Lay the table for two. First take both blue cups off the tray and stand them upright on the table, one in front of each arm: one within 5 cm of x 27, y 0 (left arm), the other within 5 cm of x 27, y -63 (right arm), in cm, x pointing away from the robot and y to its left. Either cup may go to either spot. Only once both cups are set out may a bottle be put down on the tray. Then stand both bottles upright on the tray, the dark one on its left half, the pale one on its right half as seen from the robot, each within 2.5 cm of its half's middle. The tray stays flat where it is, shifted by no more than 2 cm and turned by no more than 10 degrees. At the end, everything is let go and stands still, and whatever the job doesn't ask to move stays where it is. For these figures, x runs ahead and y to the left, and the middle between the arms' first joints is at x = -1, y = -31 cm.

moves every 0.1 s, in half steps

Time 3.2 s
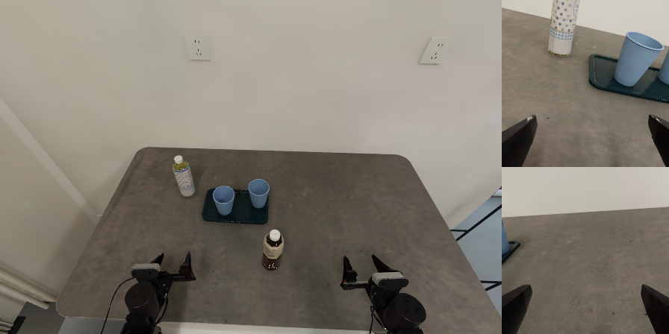C547 R584676323489519598599512509089 L444683328511527596597477495089

R488500514499496499500 L508500512498502504500
R477502528494492497500 L515500524496506507500
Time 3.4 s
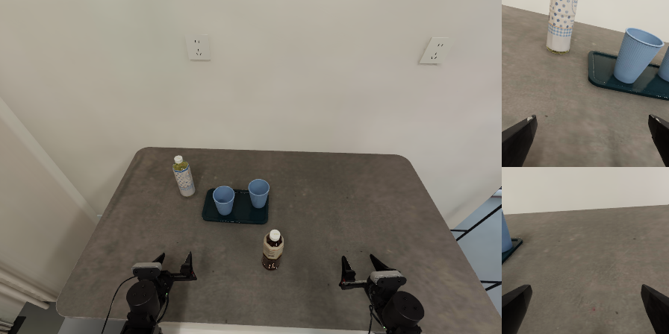C547 R583677324487520597599513510089 L445684328512528595597477495089

R463498546496488496500 L523496539498508510500
R456492558497488494500 L530486549501508510500
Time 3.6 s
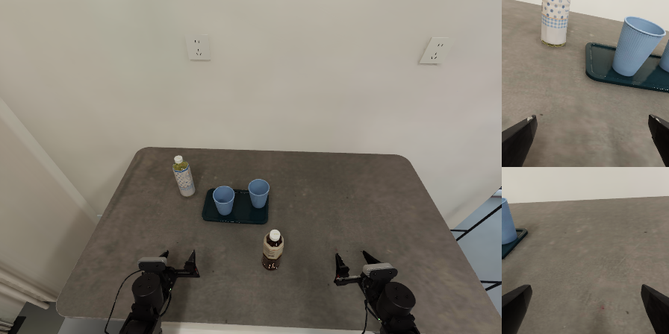C547 R578680329482526595598512515089 L448686332514534593598481492089

R454484560503488494500 L531480550504508510500
R456484561503488494500 L531482556505508509500
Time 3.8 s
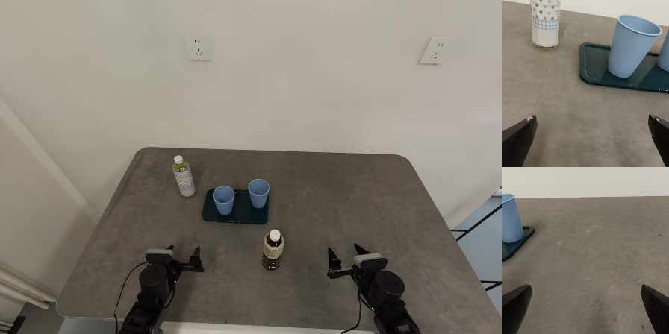C547 R573680334479528594598511519089 L450686336516535592598483490089

R454488562503486494500 L534486559503510509500
R452492562502484496500 L536488562501512507500
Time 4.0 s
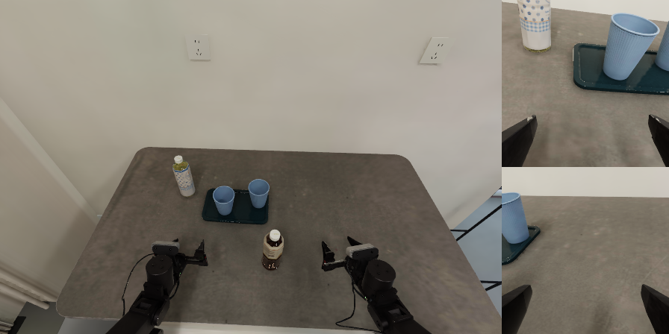C547 R569680340475530592597510523089 L453686342517537591598486487089

R463492546502488496500 L527488546503508506500
R462496547500488497500 L527494543501508504500
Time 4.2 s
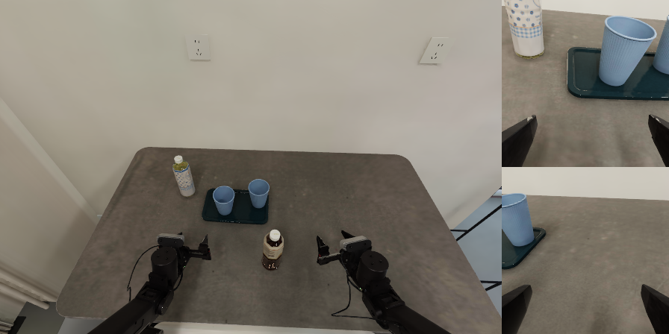C547 R566679345472530591596509526089 L456686346519537591598487485089

R455502554499486496500 L533496549498510507500
R447504561497484494500 L538498558498512507500
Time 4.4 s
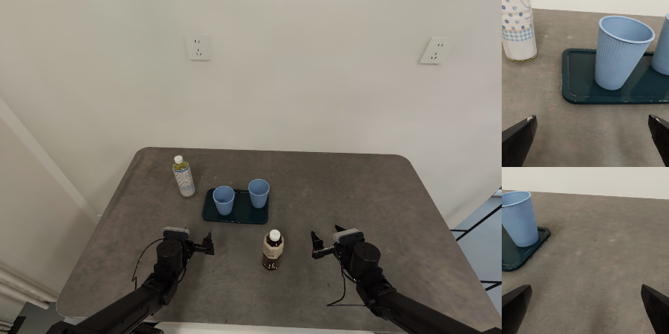C547 R562680350469532589595508530089 L459686351520539590598489482089

R462500544499486496500 L530498543500510506500
R462504541499486496500 L530500540498510507500
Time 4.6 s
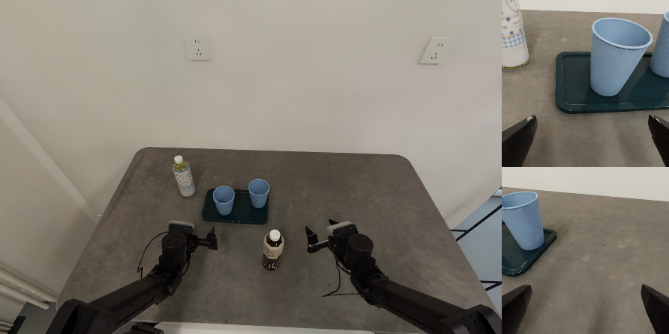C547 R558680354466533588594508534089 L461686355522540589598491480089

R453508550496486496500 L534500545497510508500
R446510557496484496500 L537504551495510510500
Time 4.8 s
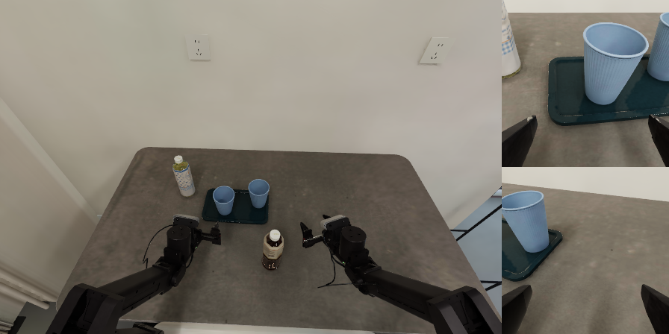C547 R555681358463534586593507537089 L463686359523541588597493478089

R459508541497488494500 L527506535496508507500
R458512537496486493500 L522508529496508507500
